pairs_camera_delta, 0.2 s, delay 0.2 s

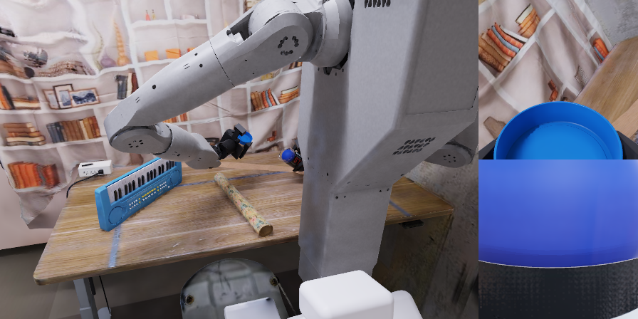R 234 18 1440, -75 56 37, -27 -76 60, 65. L 20 -86 1367, 60 -35 72, 70 67 -25, 69. Camera 678, 0 -92 -40

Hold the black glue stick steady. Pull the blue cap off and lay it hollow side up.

R: position x=+27 y=+8 z=-5 rotation rx=+7.4 ry=+0.1 rz=-10.9 grip=-15 | L: position x=+31 y=+48 z=+9 rotation rx=-11.7 ry=-3.6 rz=-5.9 grip=-19
